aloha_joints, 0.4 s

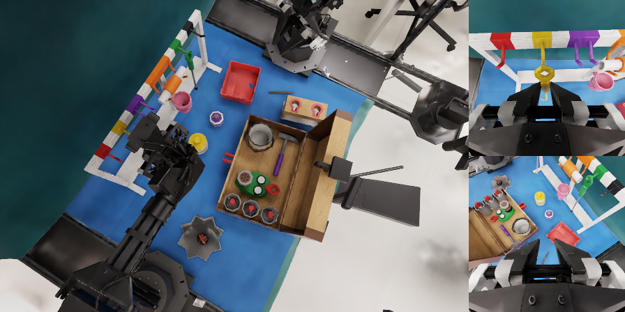R joints 41 -49 43 -42 80 70, 3 -254 281, 35 61 -71, 87 -49 1, 29. L joints 1 1 21 50 71 -105, 176 128 203, 77 0 -64, 0 -100 0, 16. Camera -118 201 891, 12 -22 -97, -87 -49 0
[0.009, 0.015, 0.374, 0.869, 1.238, -1.824, 0.23, 0.707, -0.854, 0.742, -0.737, 1.401, 1.214, 0.43]

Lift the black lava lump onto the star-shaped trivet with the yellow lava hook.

[0.048, 0.015, 0.378, 0.876, 1.216, -1.814, 0.02, 0.707, -0.854, 0.742, -0.737, 1.401, 1.214, 0.44]
